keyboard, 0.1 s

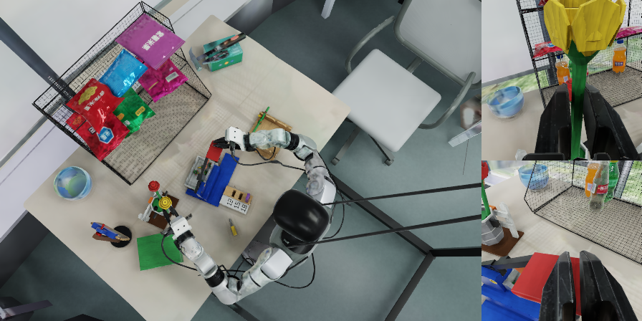R -84 1116 392, -95 32 3, 4 1 100, 7. L -240 1067 164, -57 -5 82, 80 16 57, 9. Camera 1331, 0 96 28, 100 0 0

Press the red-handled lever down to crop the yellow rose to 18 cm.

L> a13 f1 w1 i2 q3 l2 x9
